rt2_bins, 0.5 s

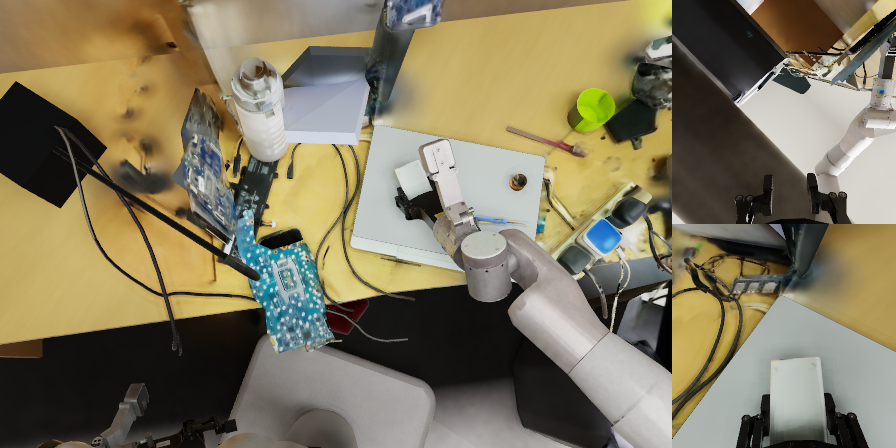R 510 -25 51, 55 44 -71, 62 -79 0, 48. L 30 153 52, 50 -84 -19, 70 26 67, 33. Camera 189 24 1000, 23 7 -97, 30 -96 0

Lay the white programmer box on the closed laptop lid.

0 134 122 122 128 128 128 238 128 128 128 128 128 128 131
